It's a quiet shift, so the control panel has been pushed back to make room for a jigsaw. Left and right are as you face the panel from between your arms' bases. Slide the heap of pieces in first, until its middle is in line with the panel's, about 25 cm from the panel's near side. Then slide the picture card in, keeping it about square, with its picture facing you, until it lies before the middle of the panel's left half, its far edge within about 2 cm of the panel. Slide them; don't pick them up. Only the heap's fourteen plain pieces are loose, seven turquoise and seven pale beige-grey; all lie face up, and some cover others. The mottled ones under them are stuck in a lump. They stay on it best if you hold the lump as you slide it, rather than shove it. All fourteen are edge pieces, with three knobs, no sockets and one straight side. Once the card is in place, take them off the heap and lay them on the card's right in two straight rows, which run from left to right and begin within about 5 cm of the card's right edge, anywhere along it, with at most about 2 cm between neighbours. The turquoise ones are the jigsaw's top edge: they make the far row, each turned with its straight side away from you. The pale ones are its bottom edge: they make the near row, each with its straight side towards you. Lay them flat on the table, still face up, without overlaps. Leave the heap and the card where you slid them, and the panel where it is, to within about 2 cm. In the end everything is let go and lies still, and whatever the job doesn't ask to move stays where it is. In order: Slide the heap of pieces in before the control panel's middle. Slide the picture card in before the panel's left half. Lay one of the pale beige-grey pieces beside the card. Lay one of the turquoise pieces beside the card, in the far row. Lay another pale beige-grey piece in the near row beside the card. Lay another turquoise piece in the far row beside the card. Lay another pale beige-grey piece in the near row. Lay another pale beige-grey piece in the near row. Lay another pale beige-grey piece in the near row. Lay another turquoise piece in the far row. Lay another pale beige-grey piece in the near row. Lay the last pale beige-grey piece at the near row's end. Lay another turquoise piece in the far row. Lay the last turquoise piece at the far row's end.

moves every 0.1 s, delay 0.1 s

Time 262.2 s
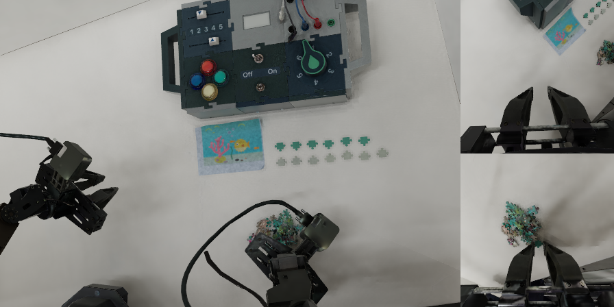C573 R462714211475597499575519437016 L385682247522595524578498438030

R501501501500500500495
R502501500499500500505
R500499501
R501497501
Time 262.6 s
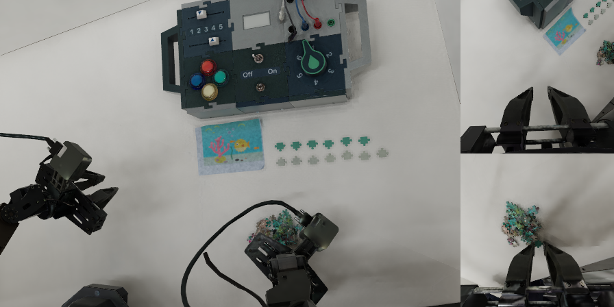C573 R462714211475597499576519437016 L385682247522595524578498438030

R501495501
R500495501
R498494503
R499495503
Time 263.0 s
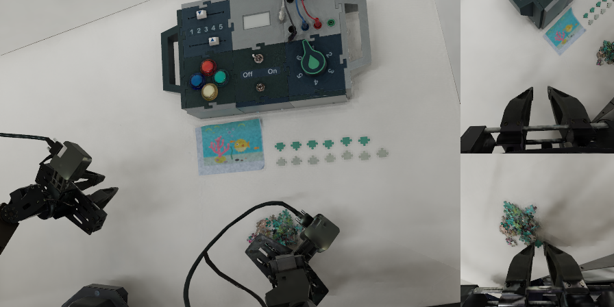C573 R463713210476597498576517437016 L385682247522595524578498438030

R499496503
R498496504
R499496503
R498497503
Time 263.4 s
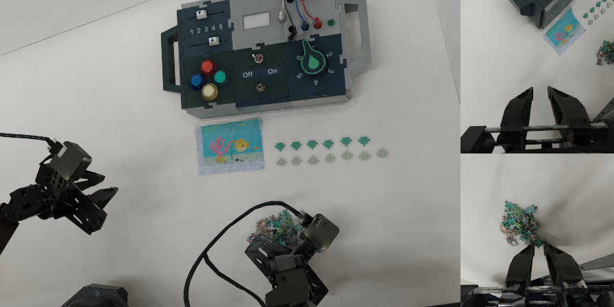C573 R462713210476597499576518437016 L385682247522595524578498438030

R499498502
hold
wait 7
R504492505500504499500
R508484509499506498500
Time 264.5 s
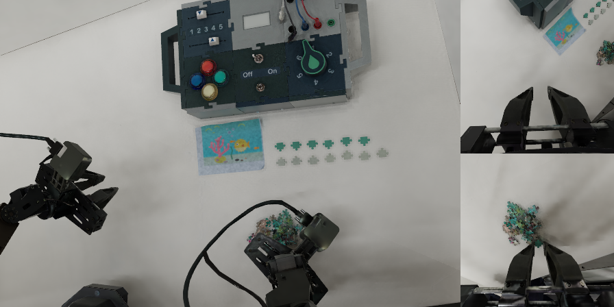C573 R462712211475597499575518436016 L385682247522595524578498438030

R516486520499507497500
R523492527498508496500
R521497530498509496500
R520499531499509497500
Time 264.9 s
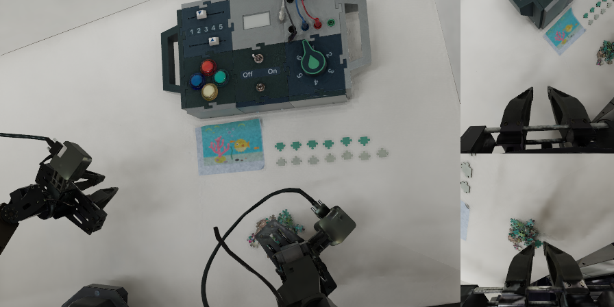C573 R469708217479598499567513427016 L385682247522595524578498438030

R520499533499508497500
R522500534499509497500
R523501535499510497500
R524502534498510496500
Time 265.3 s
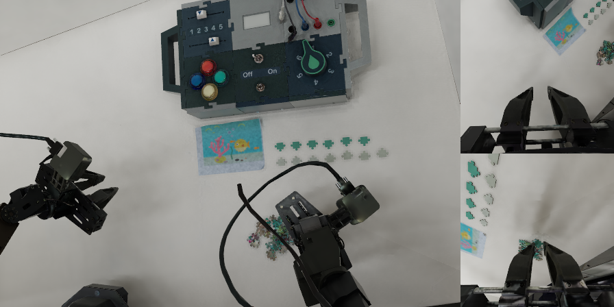C573 R477707228483598500558510419016 L385682247522595524578498438030

R523502533498510496500
R523502534498510496500
R524502534498510496500
R524502535499510497500
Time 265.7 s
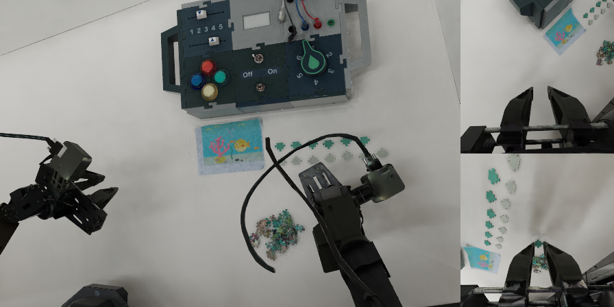C573 R486708239487599499547505412016 L385682247522595524578498438030

R523502535499510497500
R524502535499510496500
R523502534499510496500
R523501535500510496500
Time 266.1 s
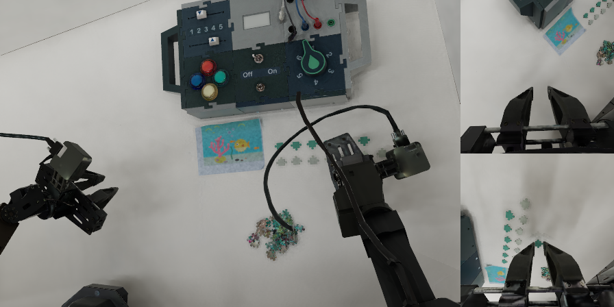C573 R496708252492600499532502405016 L385682247522595524578498438030

R524502536500510497500
R523501535500510497500
R521504532500510496500
R517505528500510496500
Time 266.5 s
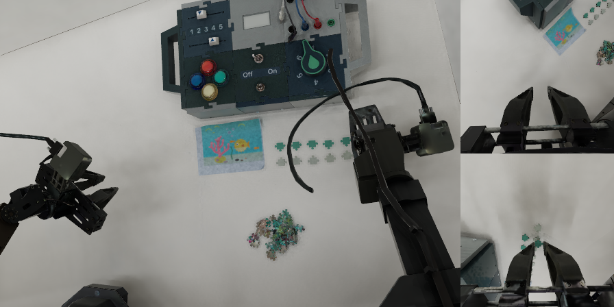C573 R505709262495600499519500402016 L385682247522595524578498438030

R513506523500509497500
R508504517500505498500
R505507512501504498500
R502510508501503498500
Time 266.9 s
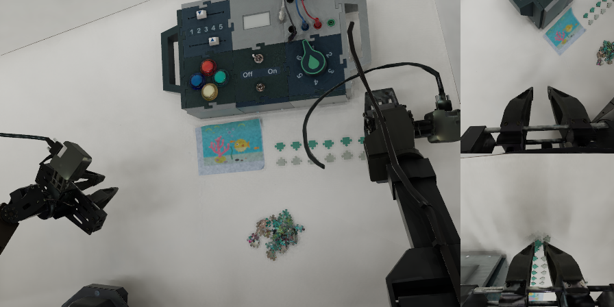C573 R509711267498600498510498400016 L385682247522595524578498438030

R501510507501503498500
R500506507
R499503506
R498501505
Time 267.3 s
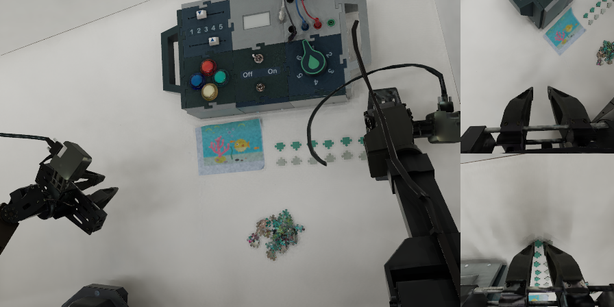C573 R510714268500600498506498400016 L385682247522595524578498438030

R498501504
R498500505
R498500506
R498501503
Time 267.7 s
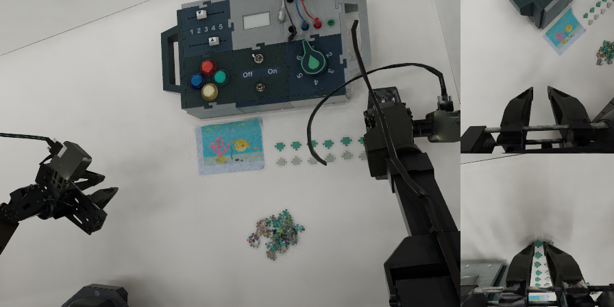C573 R510714269500600499506499400016 L385682247522595524578498438030

R498501502
R498501500500499500514
R498501501500499500507
hold
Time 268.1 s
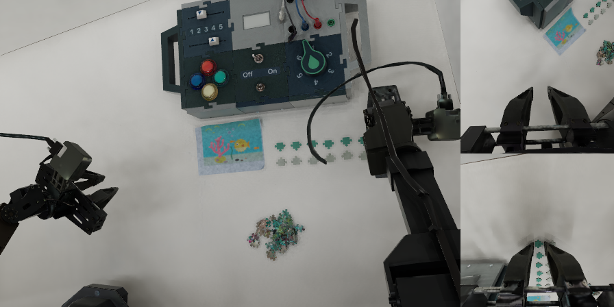C573 R510714269500600499506499400025 L385682247522595524578498438030

R499501499
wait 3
R499499499
R500498499
R500494499
R499490499
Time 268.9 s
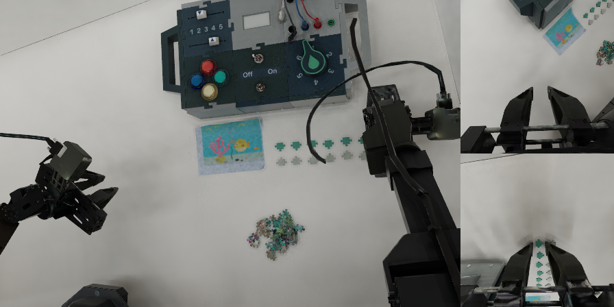C573 R509714269500600498507498400023 L385682247522595524578498438030

R501490501
R500491502
R500492502
R501492503
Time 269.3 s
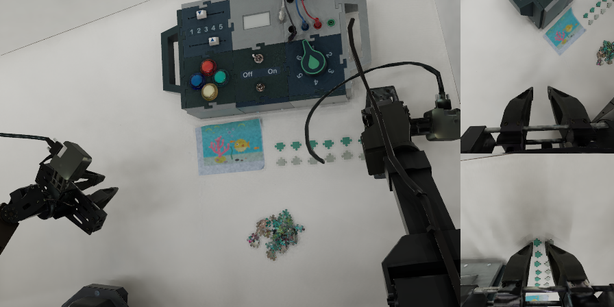C573 R509713268500600497507497400023 L385682247522595524578498438030

R501492504
R501492503
R501494502
R501497501
hold
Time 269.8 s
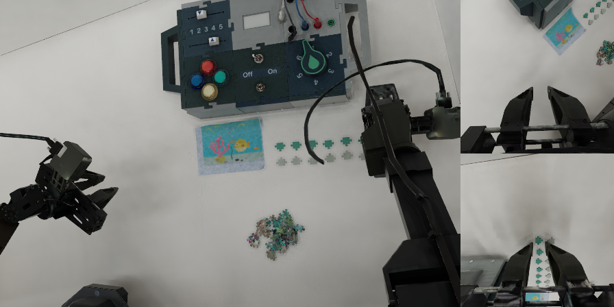C573 R509711269500600499507499400023 L385682247522595524578498438030

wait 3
R501501499
hold
hold
R498488498500501500540
R495476497500501500540
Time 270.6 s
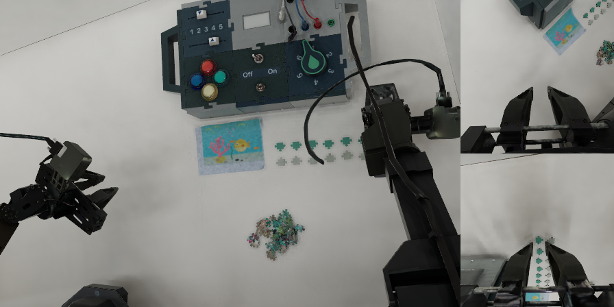C573 R509710269500600499507499400036 L385682247522595524578498438030

R483471494500501500528
R470475490500500500509
R463481488
R462486486
